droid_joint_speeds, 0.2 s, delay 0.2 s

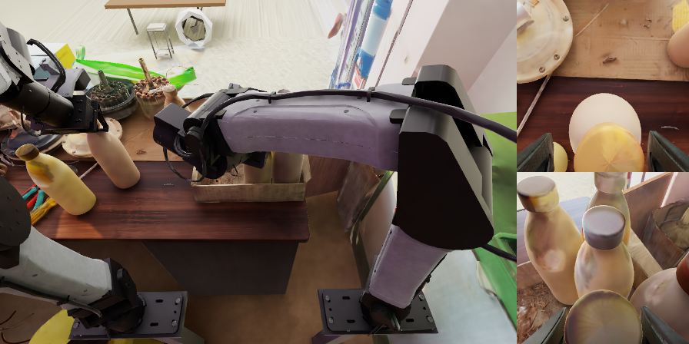R joints 60 100 80 -60 59 77, 296 -15 196, 79 -35 -50, -40 -92 2, 45. L joints 25 85 76 -54 12 20, 338 357 194, 49 0 -87, 2 -100 1, 61. Camera -97 -19 568, 62 0 -78, -1 -100 -2

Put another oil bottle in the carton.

[0.01, -0.02, 0.01, 0.00, 0.03, 0.01, 0.38, 0.00, 0.00, 0.01, -0.03, -0.01, 0.00, 1.00]
